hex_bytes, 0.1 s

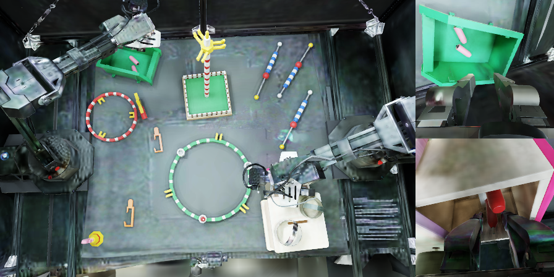R 269 971 77, 43 90 -2, 7 -1 100, 22. L -244 920 486, -41 87 25, -91 -42 -5, 25. Camera 1052, 0 98 21, 100 0 0

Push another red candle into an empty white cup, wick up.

800800800800800800A53800800800800800800921
